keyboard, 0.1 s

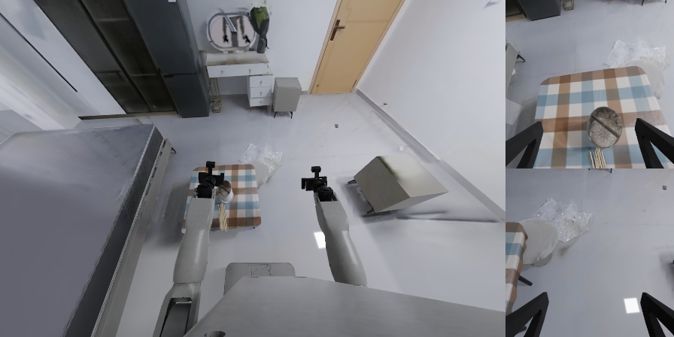R 352 734 434, 8 62 78, 99 -12 0, 89. L -228 704 448, -7 58 81, 99 13 0, 89. Base. Camera 1152, 0 82 57, 100 0 0

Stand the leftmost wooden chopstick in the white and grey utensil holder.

L> x1 B 4 -3 -0.1
